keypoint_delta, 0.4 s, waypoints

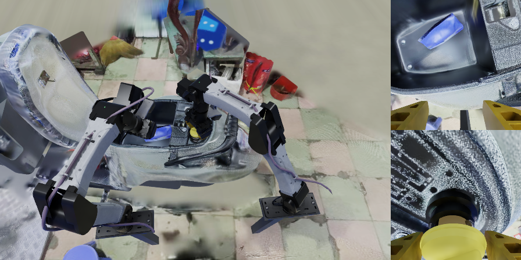R -12 802 470, -11 98 -14, 62 -5 -79, 51. L -202 705 428, 10 92 38, 94 4 -34, 47. Camera 1563, -2 86 51, 100 2 0

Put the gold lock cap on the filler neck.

R501506500526499466476502529 L500500500504500498496500502
